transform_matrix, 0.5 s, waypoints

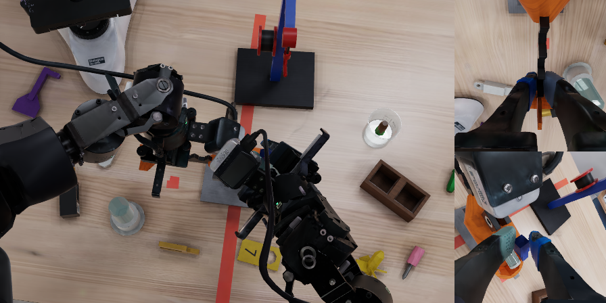R 304 -31 174, 69 33 -65, 70 -52 49, 16. L 307 91 108, 0 -1 -100, -100 2 0, 6. Camera 56 -18 910, 31 4 -95, 12 -99 0
right matrix: 0.177 0.702 0.690 0.304 0.790 -0.519 0.327 -0.031 0.588 0.487 -0.646 0.174; gripper: 0.016
left matrix: -0.021 -1.000 -0.001 0.307 -1.000 0.021 -0.012 0.091 0.012 0.001 -1.000 0.108; gripper: 0.006

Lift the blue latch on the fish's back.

right matrix: 0.170 0.705 0.688 0.304 0.799 -0.507 0.323 -0.031 0.577 0.495 -0.650 0.175; gripper: 0.030
left matrix: -0.020 -1.000 -0.002 0.307 -1.000 0.020 -0.013 0.091 0.013 0.001 -1.000 0.108; gripper: 0.000
